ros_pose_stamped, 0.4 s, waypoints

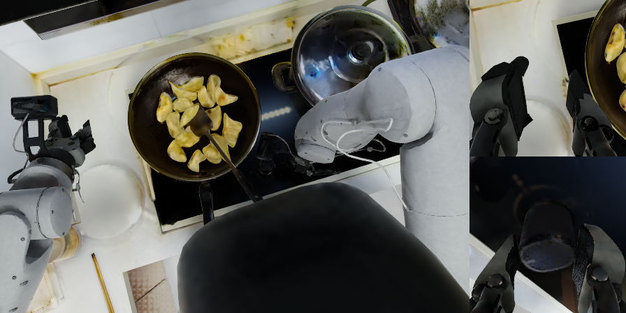R 301 -208 30, 0 1 -100, 85 -52 -1, 46. L 465 268 293, 73 -16 -67, -21 -98 0, 29. Camera 185 17 995, 18 -5 -98, -30 -96 0
right_pose: {position: {x: 0.3006, y: -0.2083, z: 0.0297}, orientation: {x: -0.872, y: -0.489, z: 0.000, w: 0.003}}
right_gripper: {position: 0.0459}
left_pose: {position: {x: 0.4647, y: 0.2680, z: 0.2934}, orientation: {x: 0.908, y: -0.098, z: 0.405, w: 0.043}}
left_gripper: {position: 0.0289}

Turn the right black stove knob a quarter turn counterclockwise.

right_pose: {position: {x: 0.3001, y: -0.2073, z: 0.0299}, orientation: {x: -0.679, y: -0.734, z: 0.001, w: 0.003}}
right_gripper: {position: 0.0000}
left_pose: {position: {x: 0.4640, y: 0.2675, z: 0.2933}, orientation: {x: 0.909, y: -0.098, z: 0.402, w: 0.044}}
left_gripper: {position: 0.0298}
